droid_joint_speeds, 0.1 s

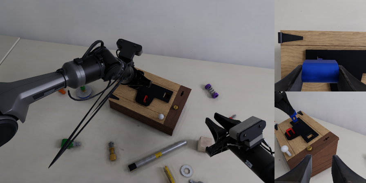R joints -17 92 -23 -66 -63 25, 335 -217 175, 75 62 -24, 64 -77 0, 25. L joints -33 116 -92 14 39 -25, 455 41 160, 54 -17 -82, -29 -96 1, 44. Camera 9 -63 697, 59 12 -80, 20 -98 0

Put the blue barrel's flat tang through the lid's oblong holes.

[0.00, 0.00, 0.00, 0.00, 0.00, 0.00, 0.76, 0.01, 0.03, -0.02, 0.00, -0.02, 0.01, 1.00]
